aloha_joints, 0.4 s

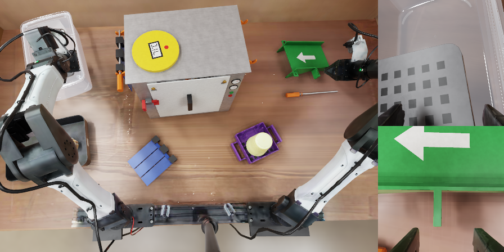R joints -35 135 117 -54 -30 -37, 477 -484 92, 50 25 -83, 16 -97 -20, 38. L joints 18 118 89 -16 -10 16, 517 465 131, 60 38 -70, 25 -92 -29, 57. Camera 64 30 783, 30 0 -96, -2 -100 -1
[0.308, 2.064, 1.556, -0.273, -0.170, 0.274, 0.60, -0.604, 2.360, 2.044, -0.947, -0.523, -0.642, 0.40]

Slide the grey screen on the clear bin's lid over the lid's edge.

[0.343, 2.062, 1.550, -0.270, -0.168, 0.277, 0.59, -0.546, 2.435, 1.985, -0.822, -0.499, -0.568, 0.40]
